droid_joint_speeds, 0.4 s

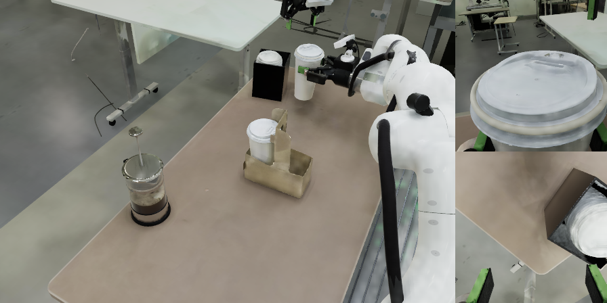R joints 21 7 -26 -95 3 102 -141, 600 -441 246, 1 -1 -100, 66 75 0, 82. L joints -64 46 -3 -73 106 119 -118, 522 -310 189, 99 -15 -7, -15 -99 0, 78. Camera 175 821 824, 37 -66 -66, -87 -49 0

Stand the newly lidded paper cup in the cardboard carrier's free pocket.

[-0.13, 0.21, -0.05, 0.34, 0.10, -0.16, -0.17, 0.00, -0.06, -0.27, 0.00, -0.32, -0.15, -0.29, 0.01, 0.05]
